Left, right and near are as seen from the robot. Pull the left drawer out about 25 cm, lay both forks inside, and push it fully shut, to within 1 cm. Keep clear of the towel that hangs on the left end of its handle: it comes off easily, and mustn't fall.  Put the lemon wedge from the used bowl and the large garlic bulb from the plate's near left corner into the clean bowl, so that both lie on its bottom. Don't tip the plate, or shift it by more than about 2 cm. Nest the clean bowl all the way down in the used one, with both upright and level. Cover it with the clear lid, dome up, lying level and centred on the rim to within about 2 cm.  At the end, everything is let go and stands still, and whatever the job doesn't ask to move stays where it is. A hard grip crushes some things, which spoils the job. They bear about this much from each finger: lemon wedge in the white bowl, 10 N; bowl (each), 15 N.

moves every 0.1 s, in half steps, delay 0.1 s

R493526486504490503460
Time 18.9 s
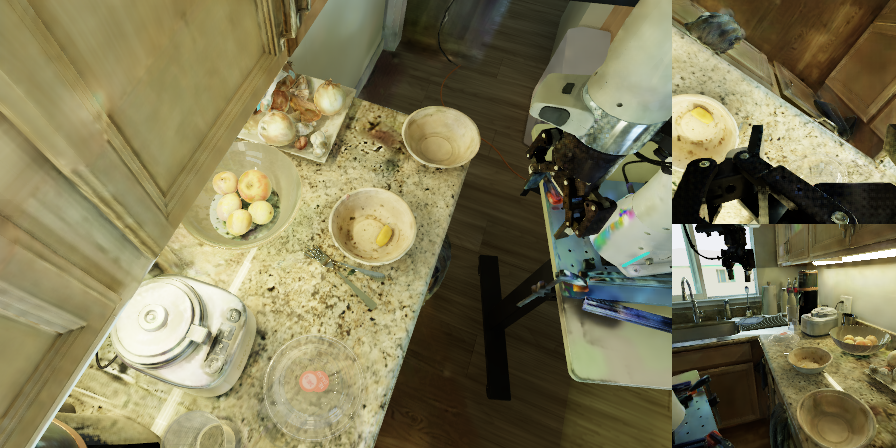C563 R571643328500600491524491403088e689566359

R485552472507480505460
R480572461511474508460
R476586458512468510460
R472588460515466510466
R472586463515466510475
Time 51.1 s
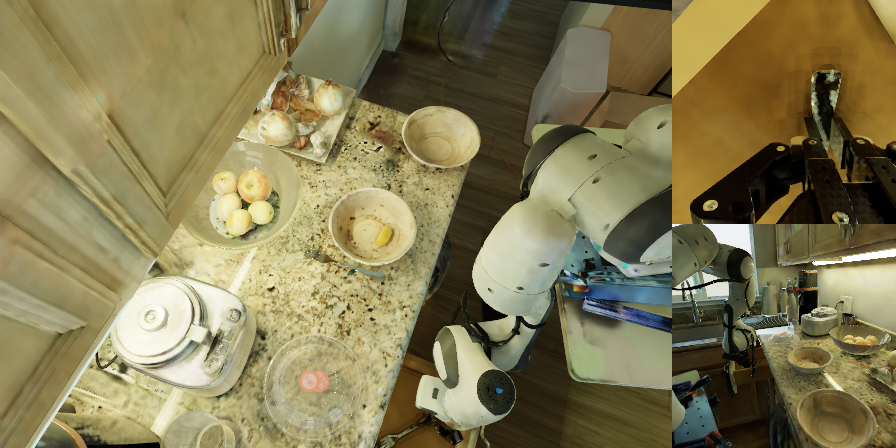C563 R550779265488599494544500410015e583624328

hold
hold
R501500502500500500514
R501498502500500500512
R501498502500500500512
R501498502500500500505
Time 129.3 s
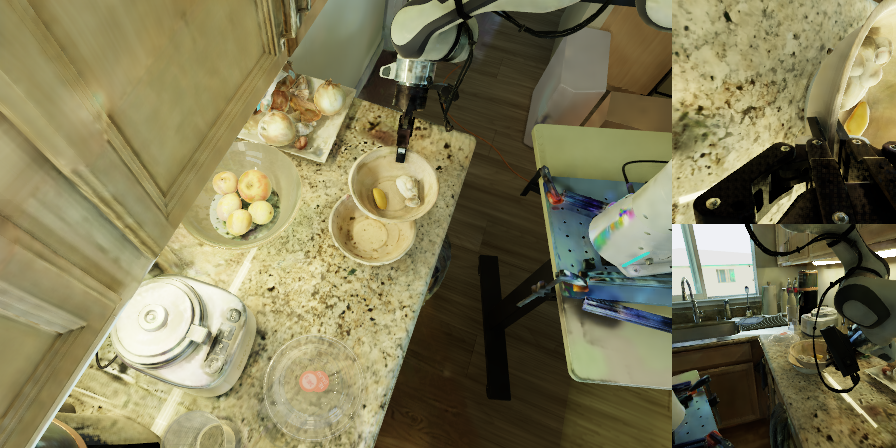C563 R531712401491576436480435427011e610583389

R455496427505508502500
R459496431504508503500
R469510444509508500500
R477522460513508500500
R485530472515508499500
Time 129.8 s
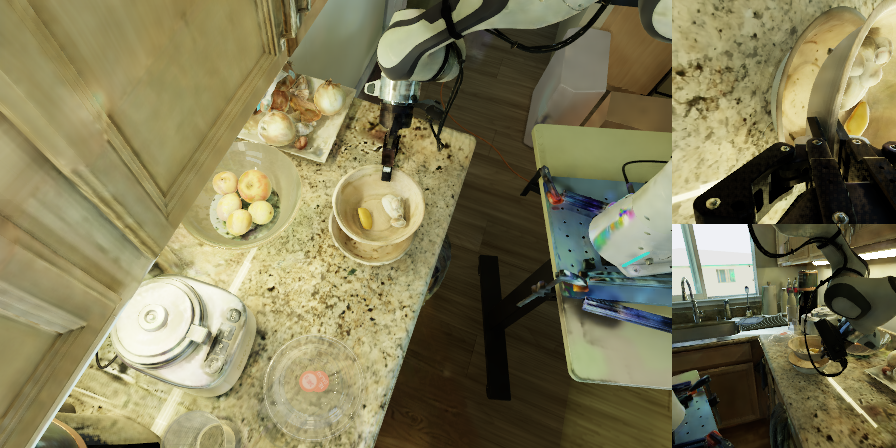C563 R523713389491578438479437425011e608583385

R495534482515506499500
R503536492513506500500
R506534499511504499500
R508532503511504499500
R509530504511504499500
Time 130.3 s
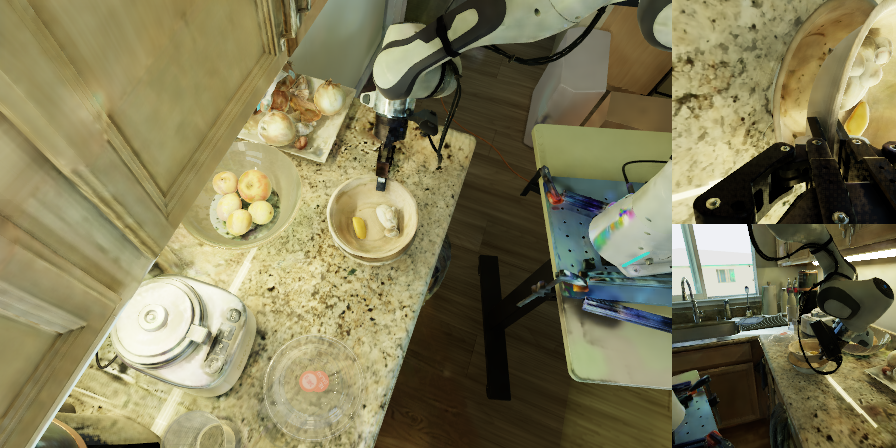C563 R520717385491581442477442422011e606583382

R509530504511504499500
R508530503511502499500
R510526502511502499500
R511520503511502499500
R511514503508502498500
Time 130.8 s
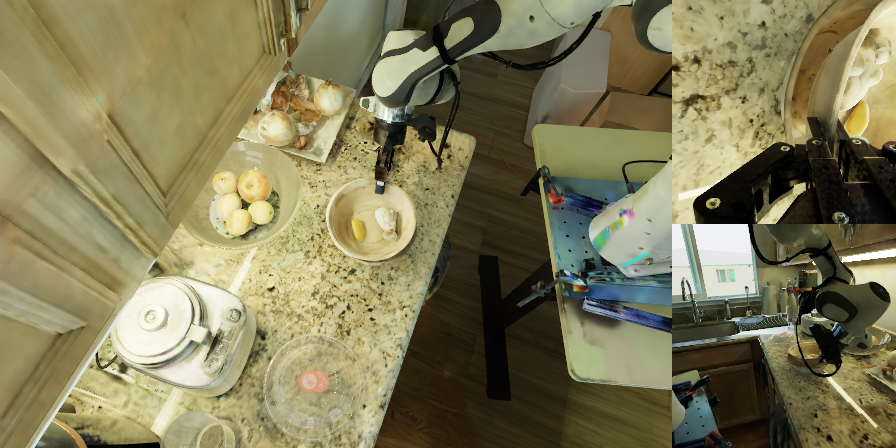C563 R520720385491583445477444420011e604585382

R512512505508502498500
R512510505506502499500
R512510505506502499500
R511508503506502499500
R510504502
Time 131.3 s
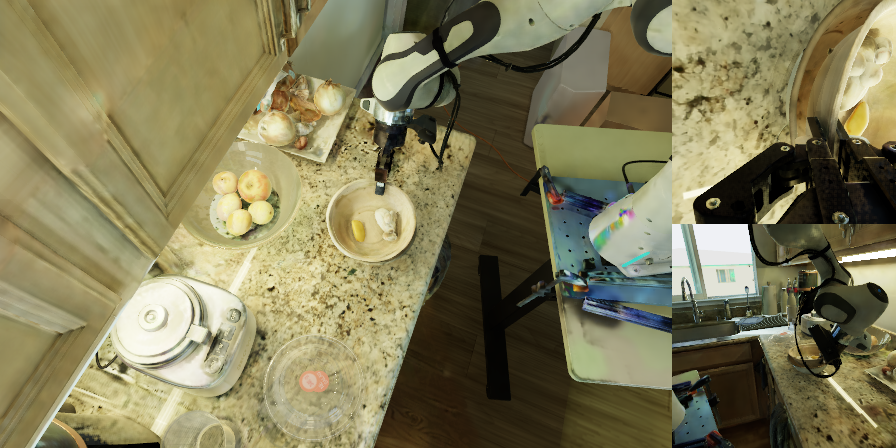C563 R520722386491584446476446419011e604585382

R506500499
R504494500
R503492501
R501492502
R502494499
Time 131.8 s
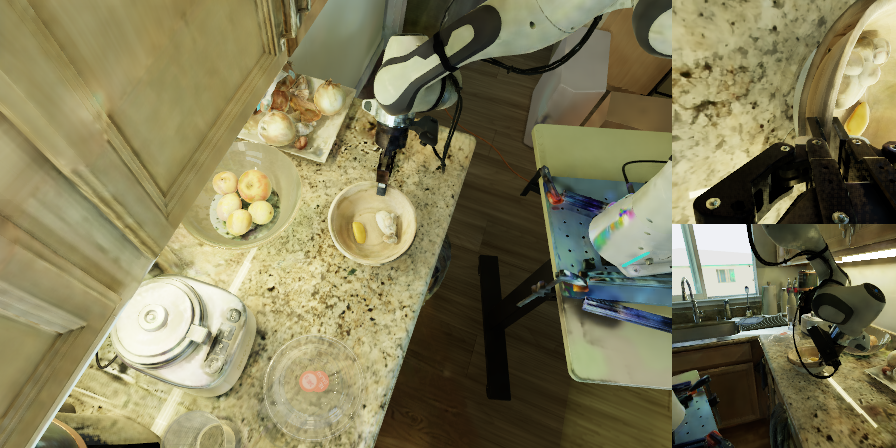C563 R521722386491585448476447418011e604584381

hold
hold
hold
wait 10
R496502497498500501507
R496502497498500501507
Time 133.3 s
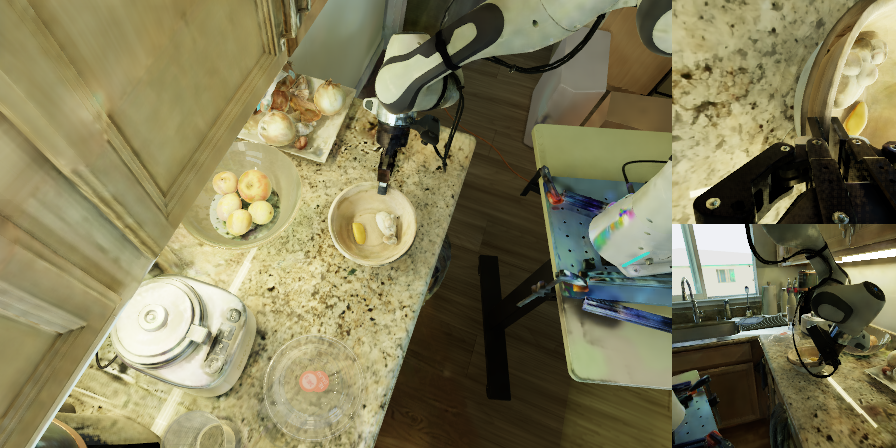C563 R522722386491585448475448418012e605584380

R495502496498500501505
R497502495
R497496499
R500492504
R500486509
R501480515
R504464525
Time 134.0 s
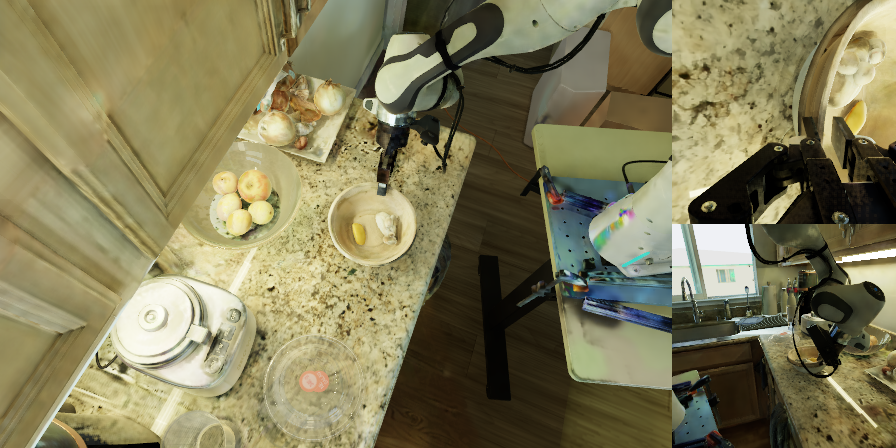C563 R522722386491585448475447419018e605583380

R504448534
R503430537501498502500
R503420537504496503500
R495428503513492507540
R486440469521488509540
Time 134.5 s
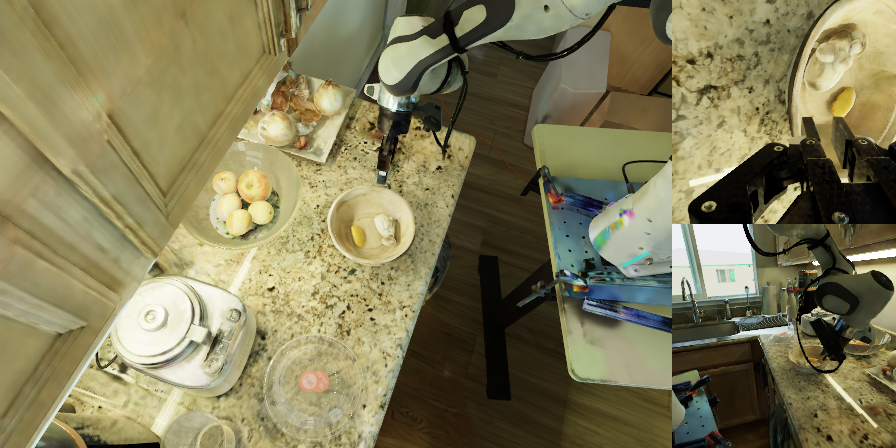C563 R520713390488584448476446419019e608580379

R483456446523486510539
R480478427525488509530
R479492421524490508521
R479502421523490509513
R487504446519492506500
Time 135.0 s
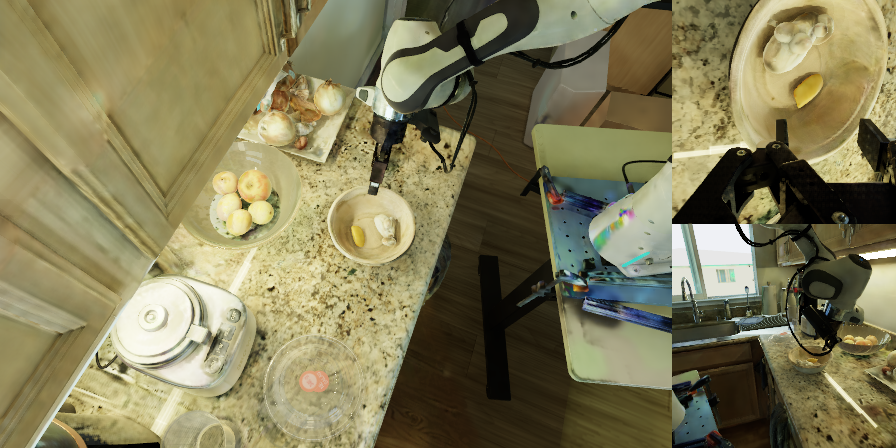C563 R514707378485588455485453413058e611576372

R484502448517494507500
R479502448517494507500
R474500437518494509500
R479500448517494507500
R477502444517494507500
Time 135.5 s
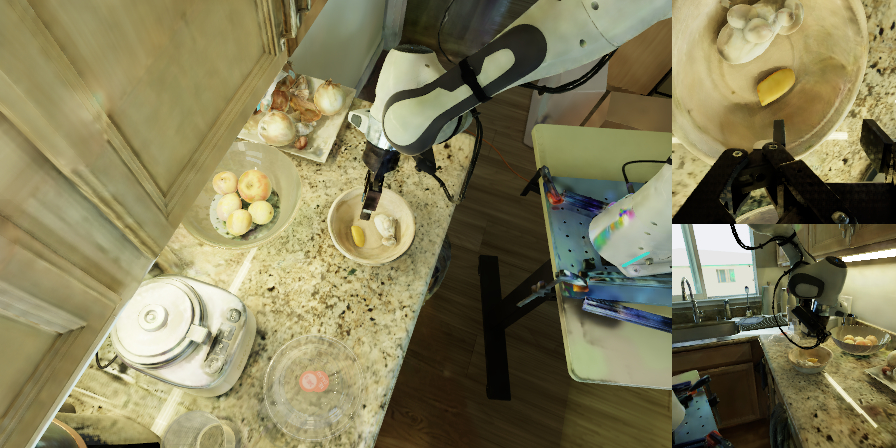C563 R509708364482591462490459409060e610575367

R474502441517494507500
R468504435518494509500
R473506449517494507500
R470510443517494507500
R465512442518492509500
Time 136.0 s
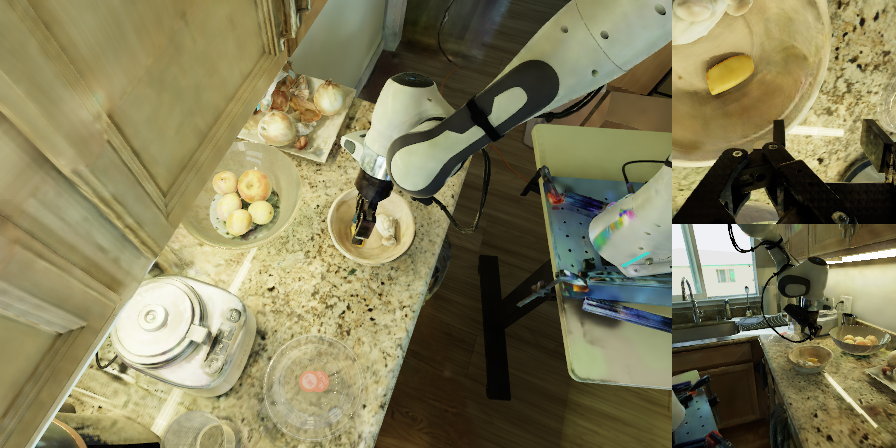C563 R504708350479592468495466406060e609576361

R458514434519492510500
R463512447515494508500
R459512443514494509500
R451510442515494510500
R445510434517492511500
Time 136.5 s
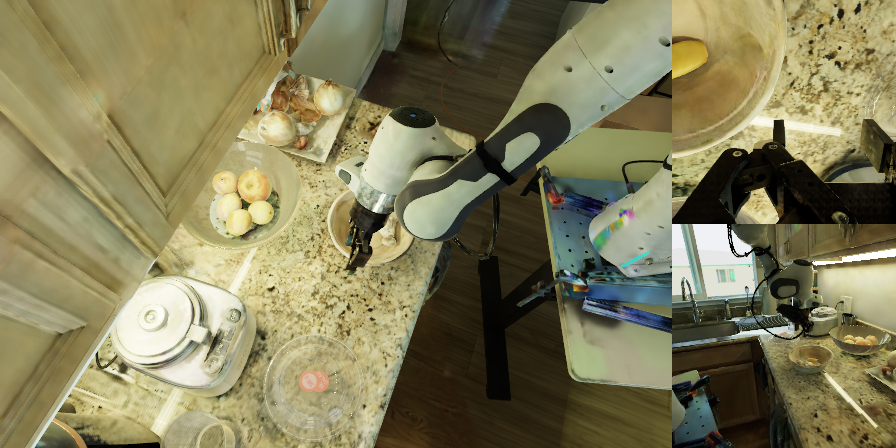C563 R500709337475593474499473404060e607577355

R451510449516494510500
R450512443516494510500
R446512440516494510500
R442512433517492511500
R449512445515494510500
